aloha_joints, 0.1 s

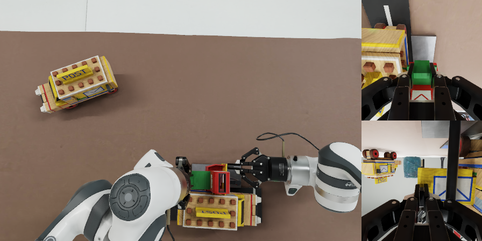R joints -29 5 28 -147 84 105 30, 419 -171 115, 5 97 -25, -100 5 -1, 9. L joints -8 -3 -40 -125 -23 134 -119, 381 -31 175, -2 -33 -94, 100 -2 -2, 27. Camera 450 10 878, 15 -2 -99, 0 -100 2
[-0.146, -0.056, -0.692, -2.190, -0.394, 2.342, -2.085, 0.31, -0.509, 0.083, 0.488, -2.560, 1.466, 1.834, 0.522, 0.10]

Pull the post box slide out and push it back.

[-0.140, -0.099, -0.676, -2.233, -0.441, 2.354, -2.029, 0.00, -0.509, 0.083, 0.488, -2.560, 1.466, 1.834, 0.522, 0.00]
